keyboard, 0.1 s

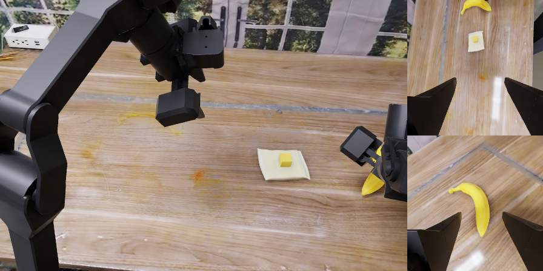R 369 608 447, 35 74 58, 72 18 -67, 62. L -8 429 469, 43 89 16, -1 19 -98, 74. Camera 702, 0 75 66, 100 0 0

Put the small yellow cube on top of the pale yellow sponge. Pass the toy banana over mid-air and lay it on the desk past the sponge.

esc
